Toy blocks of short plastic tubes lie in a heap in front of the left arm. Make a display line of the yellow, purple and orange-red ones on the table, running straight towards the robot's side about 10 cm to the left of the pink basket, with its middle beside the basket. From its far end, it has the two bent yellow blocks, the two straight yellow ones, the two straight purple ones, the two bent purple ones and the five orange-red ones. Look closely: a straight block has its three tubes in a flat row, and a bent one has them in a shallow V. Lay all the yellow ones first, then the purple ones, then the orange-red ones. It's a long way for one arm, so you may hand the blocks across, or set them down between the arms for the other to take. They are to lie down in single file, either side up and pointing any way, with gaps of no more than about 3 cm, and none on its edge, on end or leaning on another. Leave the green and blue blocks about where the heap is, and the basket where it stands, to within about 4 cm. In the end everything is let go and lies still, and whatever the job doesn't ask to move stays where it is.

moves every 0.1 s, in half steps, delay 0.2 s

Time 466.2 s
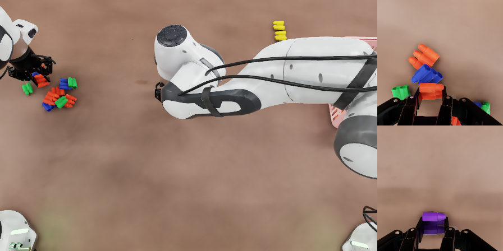C568 R491722359500600500600500503036e578601296 L373722381500600500594500535036e372570301

R503482499 L500484496
R503464499 L500466496
R503446497 L500448496
R506424496 L498422495
R508406493 L497398492
R510394492 L495384491
R511392490 L494380489
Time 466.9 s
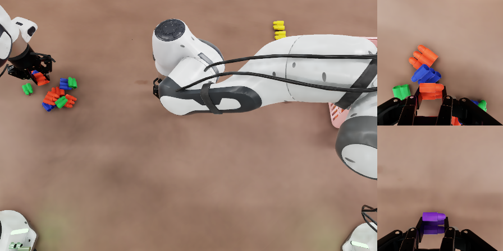C568 R490714360500600500600500503036e579598295 L374716382501600501594499534036e372568297

R512420488 L492408488
R512452488 L492438485
R512478488 L492466485
R512494488 L490480484
R512496488 L489484486
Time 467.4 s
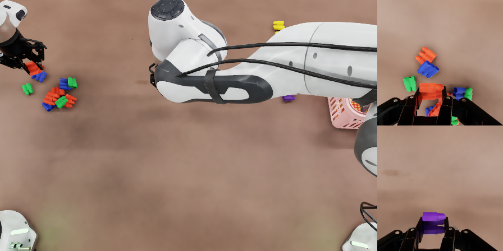C568 R490702360500600501600500503036e580593293 L374704382501600501594498534036e371563290

R512496488 L490482489
R511496490 L491480491
R509494491 L490482493
R508492493 L491486496
R506490496 L495494497
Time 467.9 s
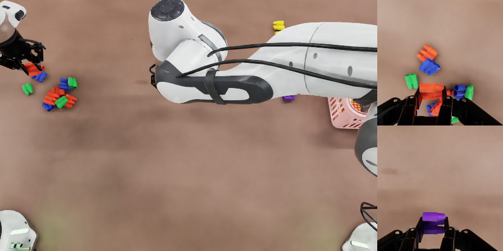C568 R491703359501600500600499503036e581593293 L374703381501600500594499535036e371563289

R505492498
R504496502 L500504500
L502504501
L503504503
R499504502 L503504503
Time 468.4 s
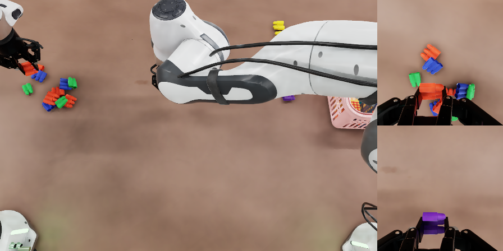C568 R492702358501600500600499503036e582591292 L373702380500600500594500535036e371562287

R497504501 L503504503
R497502503 L503504503
R497502503 L503504503
R497502503 L503504503
R497502503 L500504504
R497502503 L500502504
R497502503 L498504504
